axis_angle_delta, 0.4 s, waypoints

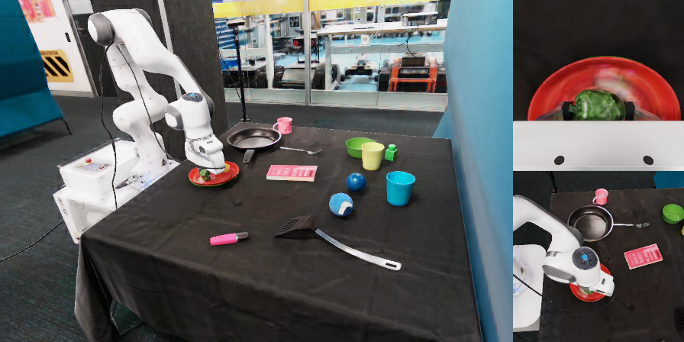R 375 -127 37, 1 0 -100, -92 39 0, 56. Camera 1009 -917 558, -42 78 -47, 90 44 -9

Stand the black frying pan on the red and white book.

position: 0.0 -0.1 0.1; gripper: 7.6
